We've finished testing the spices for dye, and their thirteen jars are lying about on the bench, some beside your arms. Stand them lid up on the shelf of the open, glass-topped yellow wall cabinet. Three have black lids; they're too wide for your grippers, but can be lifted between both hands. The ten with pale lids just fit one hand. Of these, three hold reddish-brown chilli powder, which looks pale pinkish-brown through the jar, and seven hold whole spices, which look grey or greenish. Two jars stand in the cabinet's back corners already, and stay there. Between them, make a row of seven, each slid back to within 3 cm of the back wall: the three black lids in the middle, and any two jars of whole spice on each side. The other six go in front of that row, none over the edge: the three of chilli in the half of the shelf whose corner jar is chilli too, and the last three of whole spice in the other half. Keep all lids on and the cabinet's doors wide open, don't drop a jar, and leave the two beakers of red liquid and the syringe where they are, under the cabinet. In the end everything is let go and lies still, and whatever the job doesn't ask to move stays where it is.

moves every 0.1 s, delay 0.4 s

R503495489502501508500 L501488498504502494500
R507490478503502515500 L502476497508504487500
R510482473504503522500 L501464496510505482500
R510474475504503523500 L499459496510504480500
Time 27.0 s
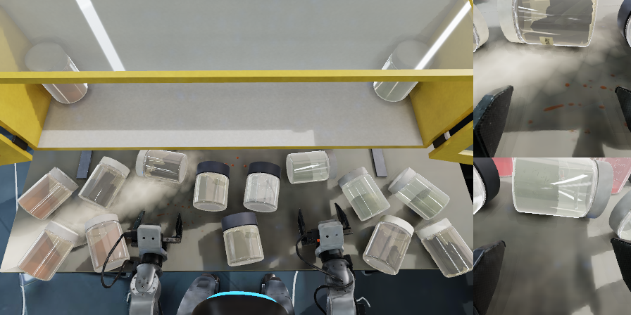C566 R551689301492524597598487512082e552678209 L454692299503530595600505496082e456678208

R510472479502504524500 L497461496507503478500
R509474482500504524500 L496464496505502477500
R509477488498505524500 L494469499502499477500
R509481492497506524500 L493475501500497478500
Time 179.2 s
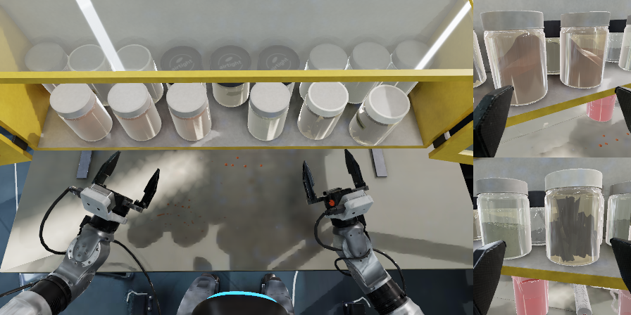C566 R545639314474465590596501528081e579656231 L453637310541486590591504460082e422620235

R524501496 L481508487500496502500
R521502496 L483508488499496502500
R518502497500503500500 L486507489499497502500
R516502497 L487508491498497502500
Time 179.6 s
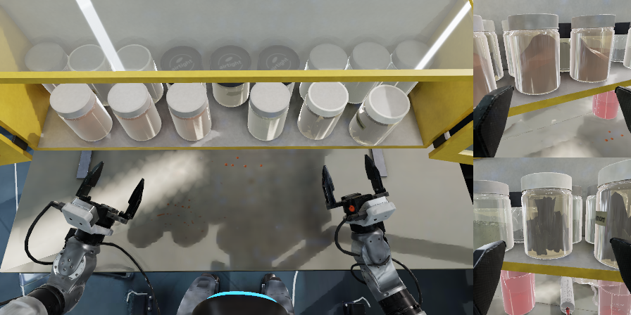C566 R555640311476465590597501526081e581654226 L445638305538483591592505462082e423618235

R514502497 L488508492498497503500
R514502498 L488508493497497503500
R514502498 L489508492497497502500
R514502498499502499500 L489508493497497502500
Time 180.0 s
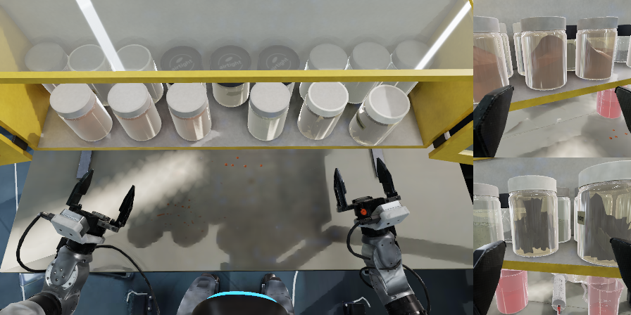C566 R561640310478464591597502525081e581652224 L442638302536481591593505464082e423618235

R511502498 L491508494497498502500
R507502499 L493508496497498502500
R505502499 L494508498497498502500
R505502500 L495508498497498502500
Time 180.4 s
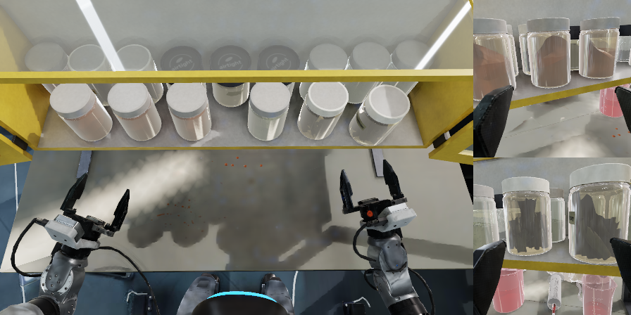C566 R564641309478464591597502524081e582652223 L439638299535480592594506466082e423618235

R505502500 L495508498496498502500
R505502500 L496508498496499502500
R505502500 L497506499497499502500
R503501500 L498504499
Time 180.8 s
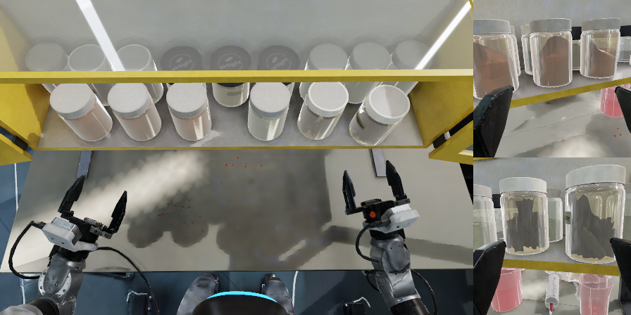C566 R565640309478464591597501524081e582651223 L438638299534479592594506466082e423618235

L498502500
hold
hold
hold
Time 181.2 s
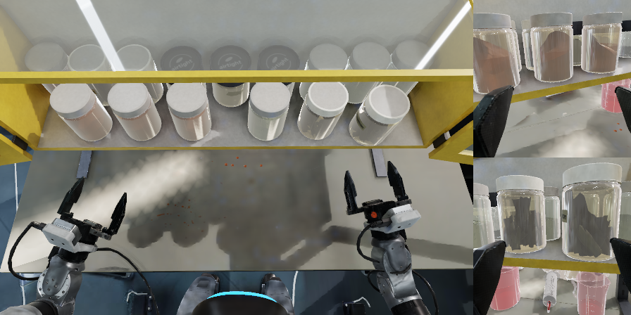C566 R566641309479465591597501523081e582651222 L438640299534482592594507467082e423618235

hold
R500500500500500500460
R500500500500500500460
R500500500500500500468
R500500500500500500488
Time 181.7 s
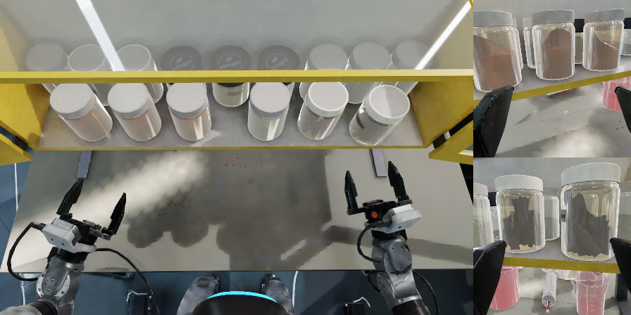C566 R566641309479465591597501522081e582651222 L437640299534483593594507467082e423618235

hold
hold
hold
hold
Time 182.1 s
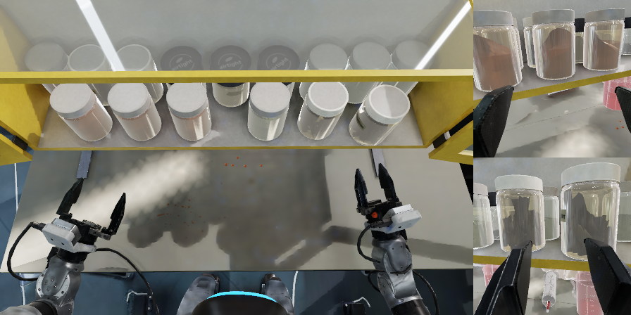C566 R566641309479465591597501522038e582651222 L437640299533483593594507467082e423618235

R506501509497505500500
R513502519493510499500
R517503529490514499500
R518506532488515498500
R512508531488512499500
R506508529489508498500
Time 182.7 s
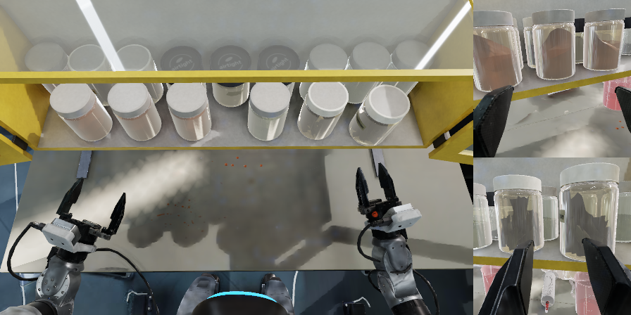C566 R567640310482466592598501520037e582651223 L437640299533483593594507467082e423618235

R501508525491505499500
R500508522493504499500
R500508517495503500500
R500507513496502499500
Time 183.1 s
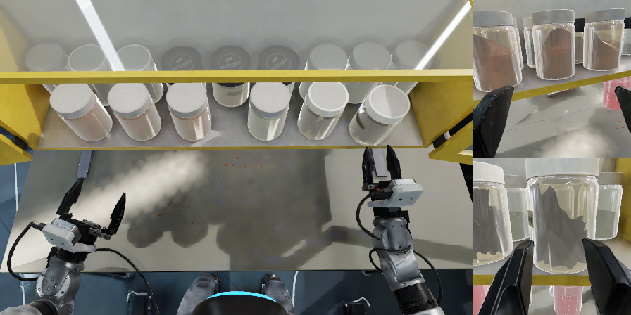C566 R572640322496477597600501504037e582649231 L437640299533483593594507467082e423618235

R500504503
R499503495
R499500482
R499495473
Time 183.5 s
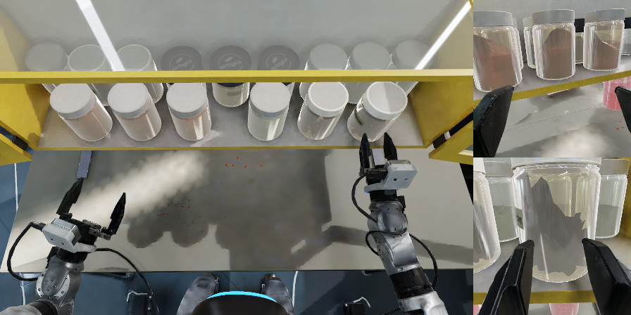C566 R572641327499482598600501501037e581649235 L437640299533483593594507467082e423618235

R497488466504499501500
R494485467506499502500
R493484471507499502500e503494477
R494484482507499501500e501500486
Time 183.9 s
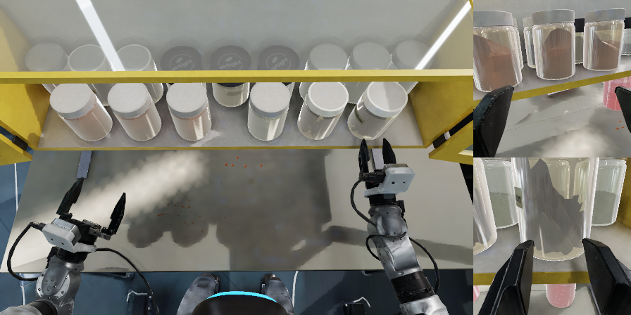C566 R573645324500487599600499500037e582648232 L437640299533483593594507467082e423618235

R495485486506500500500
R496489487505500500500
R496492486504500500500
R496491488504500500500
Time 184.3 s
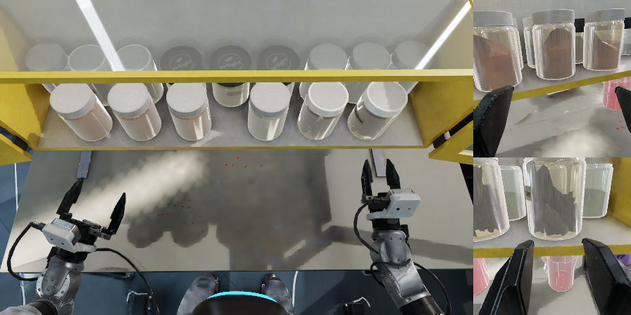C566 R572644313500485599600501500037e584643223 L437640299533483593594507467082e423618235

R496492490503500499500
R496493491
R497494492
R498495491502500500500
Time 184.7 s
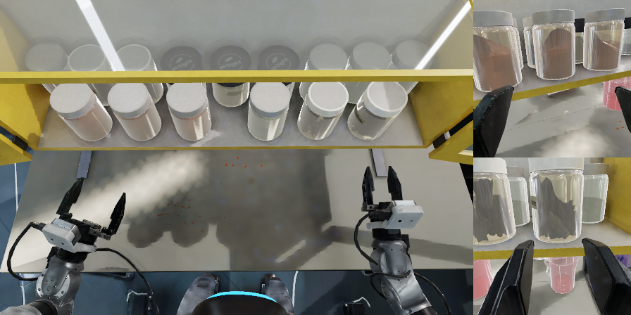C566 R571641308501481598600502499037e584642219 L437640299533483593594507467082e423618235

R497495493
R498496495
R499497498
hold
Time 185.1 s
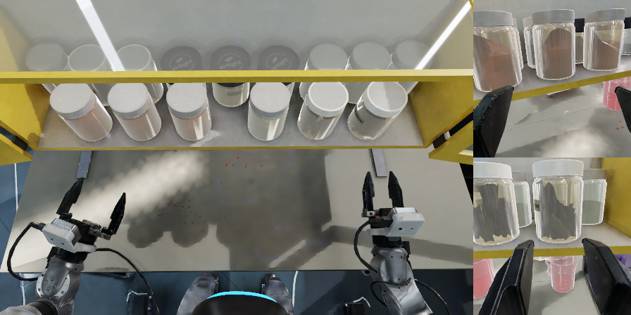C566 R571641305501481598600502499037e584641217 L437640299533483593594507467082e423618235

hold
hold
hold
hold
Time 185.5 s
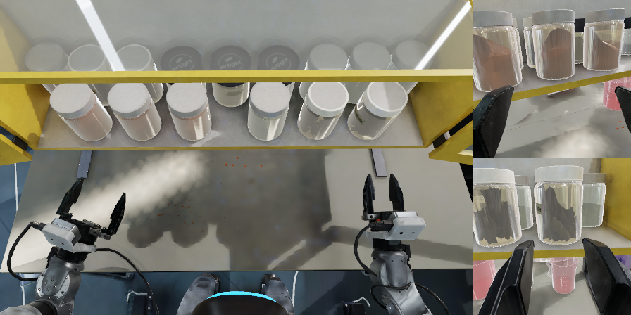C566 R570639304501479598600502499037e584641216 L437640299533483593594507467082e423618235

hold
hold
R500501500500500500540
R500501500500500500540
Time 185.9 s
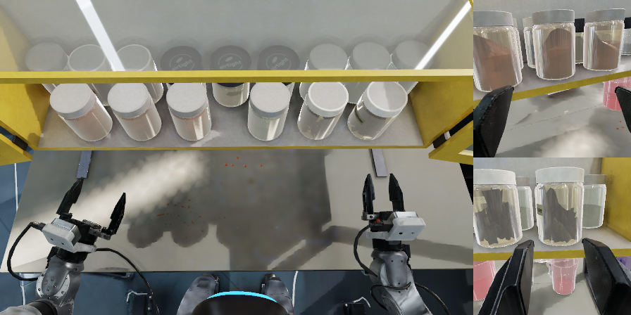C566 R570639304501479598600501500037e584641216 L437640299533483593594507467082e423618235

R500501500500500500531
R500500500500500500512
hold
hold
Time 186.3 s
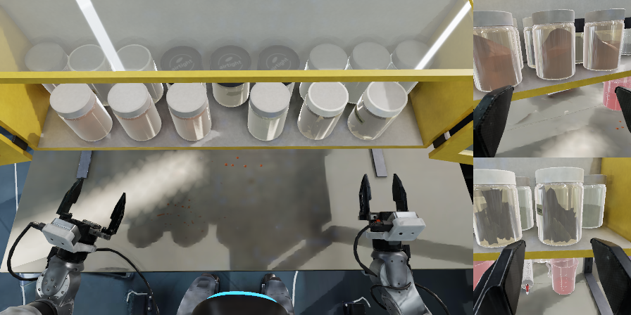C566 R570639304501479598600501499060e584641215 L437640299533483593594507467082e423618235

hold
hold
hold
hold
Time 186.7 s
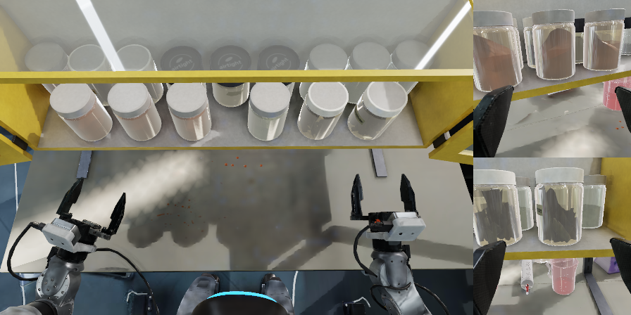C566 R570639304501479598600501499081e584641215 L437640299533483593594507467082e423618235

hold
hold
hold
hold
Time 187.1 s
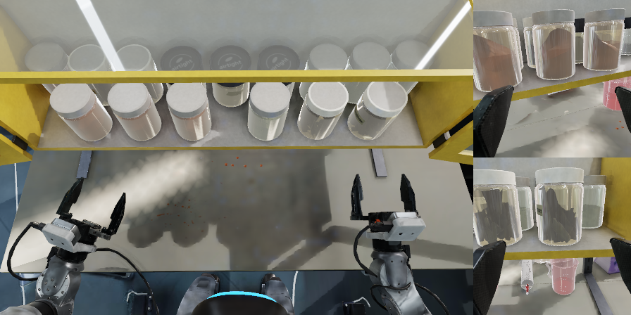C566 R570639304501479598600501499081e584641215 L437640299533483593594507467082e423618235

hold
hold
hold
hold
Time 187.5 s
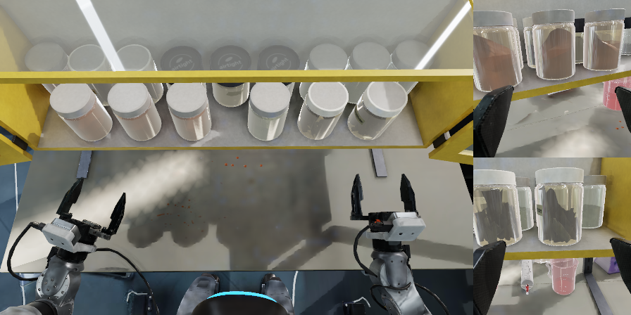C566 R570639304501479598600501499081e584641215 L437640299533483593594507467082e423618235

hold
hold
hold
hold
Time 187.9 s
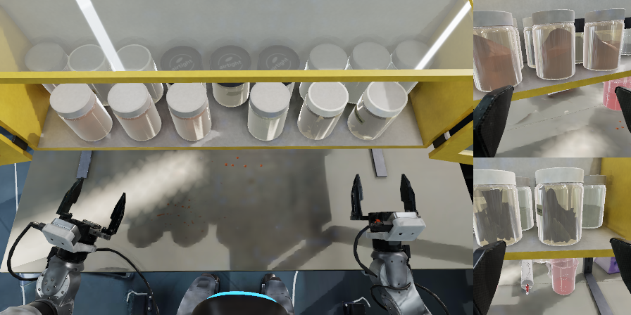C566 R570639304501479598600501499081e584641215 L437640299533483593594507467082e423618235

done
